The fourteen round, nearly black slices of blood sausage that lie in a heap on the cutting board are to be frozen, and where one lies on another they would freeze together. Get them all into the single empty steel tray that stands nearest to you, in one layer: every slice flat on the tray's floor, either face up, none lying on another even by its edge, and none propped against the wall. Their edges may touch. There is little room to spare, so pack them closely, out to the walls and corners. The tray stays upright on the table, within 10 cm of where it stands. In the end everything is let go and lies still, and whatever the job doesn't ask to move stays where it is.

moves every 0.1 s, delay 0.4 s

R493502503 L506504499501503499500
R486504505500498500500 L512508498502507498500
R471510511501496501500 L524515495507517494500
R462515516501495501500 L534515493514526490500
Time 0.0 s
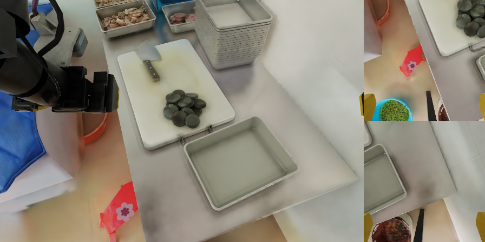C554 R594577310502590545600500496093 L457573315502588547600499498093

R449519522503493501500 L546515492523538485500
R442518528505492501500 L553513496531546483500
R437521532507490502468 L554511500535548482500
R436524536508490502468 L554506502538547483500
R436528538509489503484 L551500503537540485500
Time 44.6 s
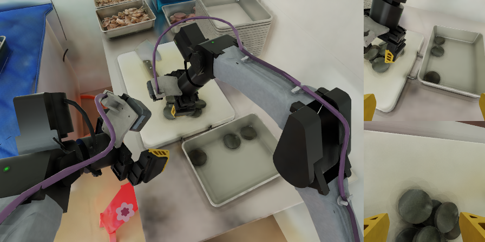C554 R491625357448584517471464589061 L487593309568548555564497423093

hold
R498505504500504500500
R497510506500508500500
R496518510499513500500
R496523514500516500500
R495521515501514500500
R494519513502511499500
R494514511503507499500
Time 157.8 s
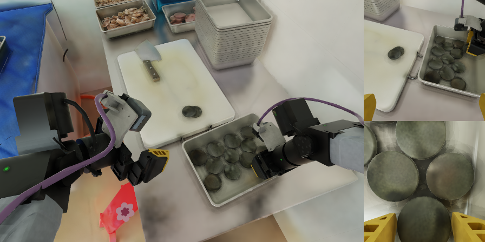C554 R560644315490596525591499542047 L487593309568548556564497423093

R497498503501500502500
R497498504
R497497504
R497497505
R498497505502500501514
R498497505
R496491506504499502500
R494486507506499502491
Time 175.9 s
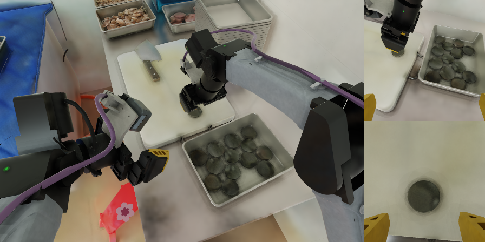C554 R513631360482593533588500548061 L487593309568548556564497423093

R494514506503500498500
R494511505503500498500
R494508505504500498500
R495506505504500498500
R494503505504500499500
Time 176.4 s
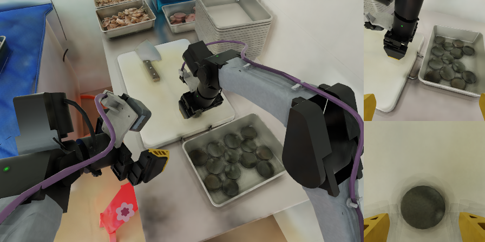C554 R513641361484595528588500548061 L487593309568548556564497423093

R494501504504500499500
R494501504504500499500
R494501504504500499500
R494501504504500499500
R494501504504500499500
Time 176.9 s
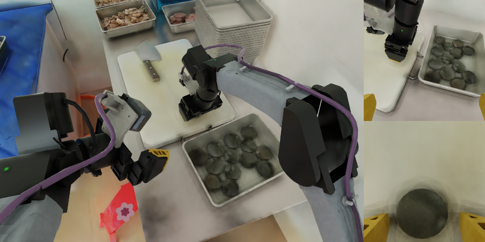C554 R513643361485595528588500547061 L487593309568548556564497423093

R495501503503500499500
R498501503
R500501502
R501501501
hold
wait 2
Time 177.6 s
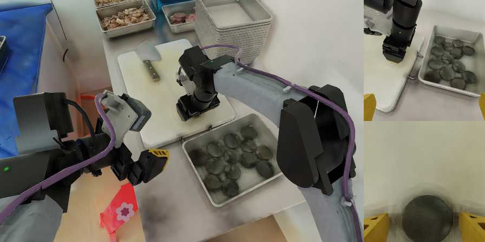C554 R511643362486594531588498548061 L487593309568548556564497423093

R501501500500500500478
R501501500500500500478
R501494500501500500489
R500486501502500501495
R499468502506500503495
R499450504509500505494
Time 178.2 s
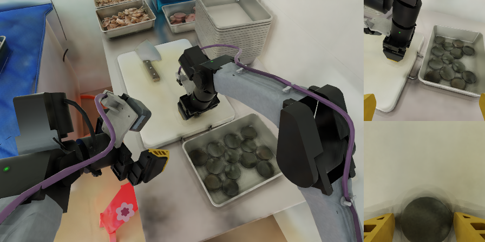C554 R511643362486594531588497548045 L487593309568548556564497423093

R511432491509501505504
R522414478508502506500
R537414458504502504500
R545426444499503502500
R554454431492503498500
R557477424486503496500
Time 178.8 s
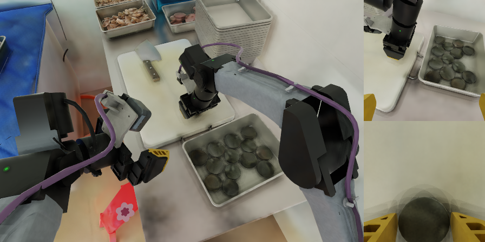C554 R513637360485593533588497548045 L487593309568548556564497423093

R556492419484503495500
R554495417485503496500
R549498418488503498500
R546501421491503500500
R535508438497502503500
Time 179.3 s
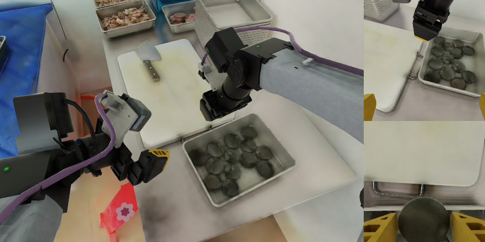C554 R530620339489595529589496545045 L487593309568548556564497423093

R525515454501502505500
R513515473506501507500
R506513486509501509500
R502505494510501509500
R500499498509500509500
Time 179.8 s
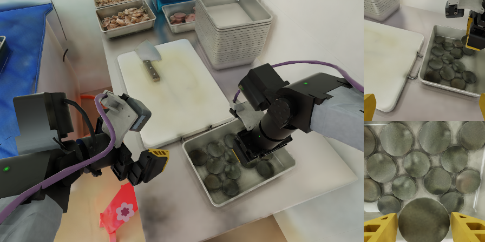C554 R547626312496598518590496543045 L487593309568548556564497423093

R498494500508500508500
R498492499505500507500
R499491497504500506500
R499491496503500505500
R500492495502500505500
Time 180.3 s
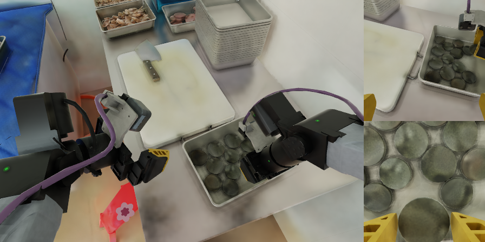C554 R549633308493597524591496542045 L487593309568548556564497423093

R500492494502500505500
R500493495502500504500
R499495496501499503500
R499498498
hold
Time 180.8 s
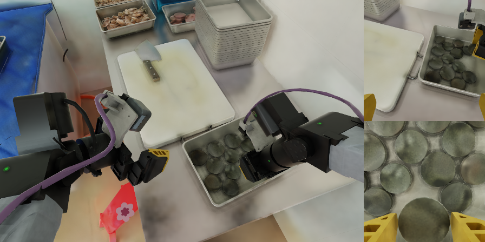C554 R549632309491596526591497541045 L487593309568548556564497423093

hold
hold
hold
R500508500495495496500
R500515500491490493500
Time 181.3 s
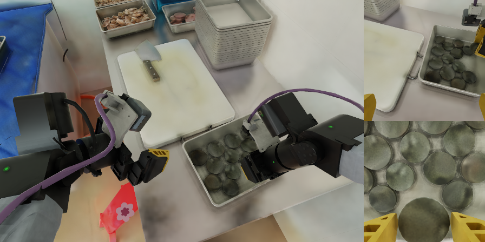C554 R549630308488595527591500541045 L487593309568548556564497423093

R500524500486486490500
R499528501483485489500
R499525501486488492500
R499522500488492494500
R500518498491496495500
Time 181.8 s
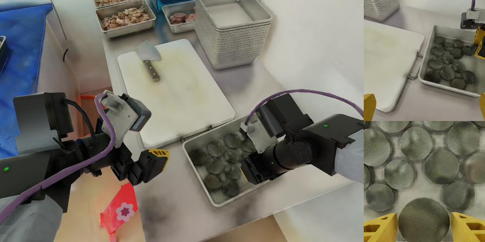C554 R549636308491598519587498549045 L487593309568548556564497423093

R500515500492498496500
R499512500494499497500
R499509502495499498500
R498506502496499498500
R498504503497499499500
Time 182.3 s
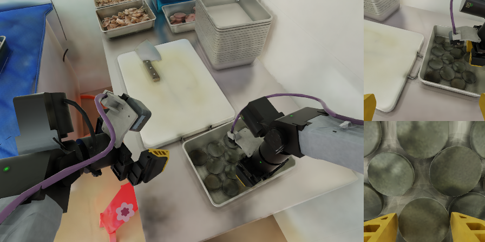C554 R549643308496600508583499556045 L487593309568548556564497423093

R498502503
R498501503
R498501504
R498501504
R499501502
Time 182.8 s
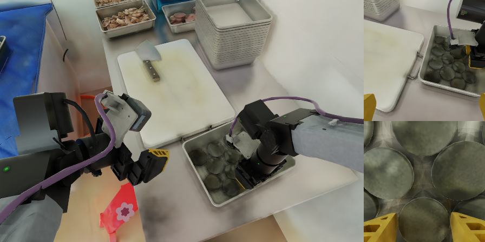C554 R549646307497600505582499557045 L487593309568548556564497423093

R501502498
R502501497
R502501497
R501500497
R501500498
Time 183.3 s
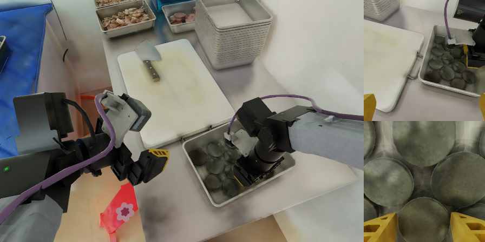C554 R548646309497600505582499557045 L487593309568548556564497423093

hold
hold
hold
hold
R498500502501500501500
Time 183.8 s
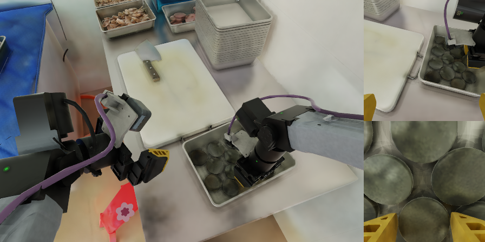C554 R549646308498600504582500557045 L487593309568548556564497423093

R496500503502500502500
R495500504502500502500
R494500506503500503500
R494499506503500503500
R495500506503500502500
R495499506503500502514
R496499506503500502500
R495493508505500503500
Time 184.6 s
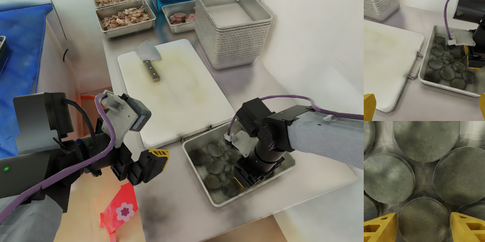C554 R548646308497600503582501557045 L487593309568548556564497423093

R494488510507500504491
R493473513513500506491
R492458517518501508494
R490439514525503512540
R490429509528506513540
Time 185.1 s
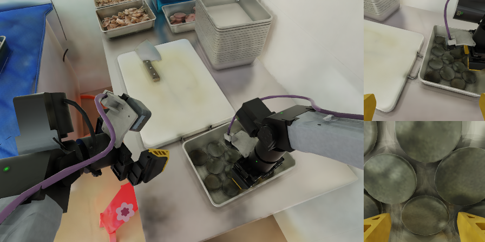C554 R548646308496600503582501557054 L487593309568548556564497423093

R493439500526511513522
R497455491521514512500
R500477488514514509500
R502487493511513506500
R501492500508510504500
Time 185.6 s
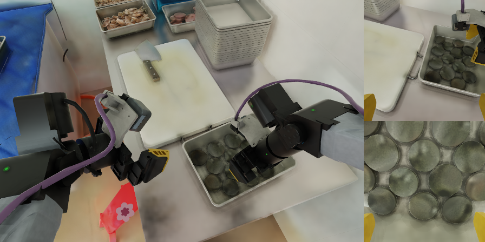C554 R545625312484594529584498555089 L487593309568548556564497423093

R501495504507508503500
R501496505507506502500
R501496505507504502500
R501496505507504502500
R501495505507503502500
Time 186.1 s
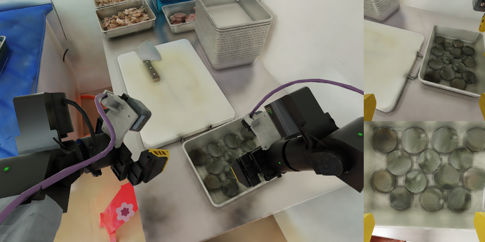C554 R545619307480591537589500546089 L487593309568548556564497423093

R500495505506503501500
R499496504505502501500
R499498503
hold
hold
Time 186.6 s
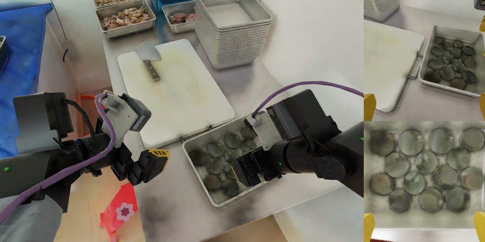C554 R545619308481589541590500543089 L487593309568548556564497423093

hold
hold
hold
hold
hold
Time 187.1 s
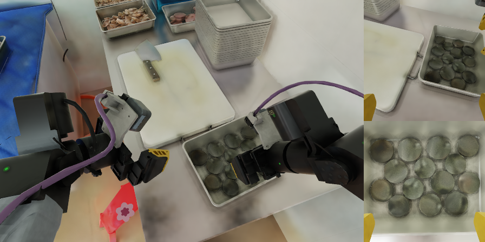C554 R545618309481588544591499542089 L487593309568548556564497423093

hold
hold
hold
hold
hold
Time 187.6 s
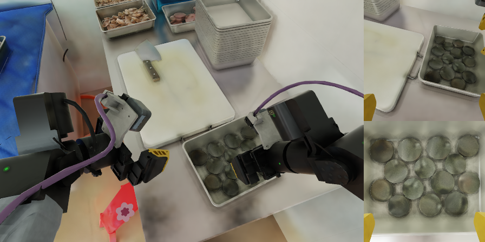C554 R545618309481588544591499542089 L487593309568548556564497423093

hold
hold
hold
hold
hold
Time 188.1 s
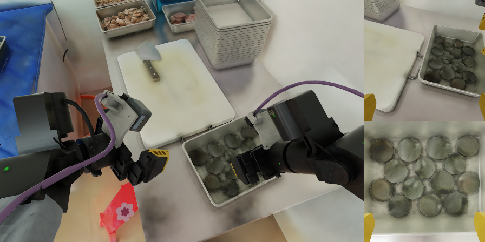C554 R545618309481588544591499542089 L487593309568548556564497423093

done
